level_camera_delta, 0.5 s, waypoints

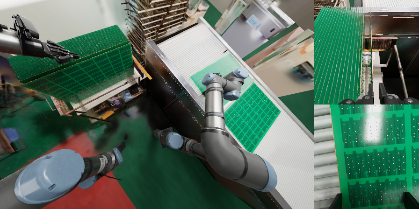R 566 673 310, 3 100 2, 87 -4 49, 88. L -375 465 374, 59 69 42, 59 -2 -80, 12. Camera 674, 16 96 25, 99 -16 0

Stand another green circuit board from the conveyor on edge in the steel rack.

R507500505500500500499 L500500500499500500499
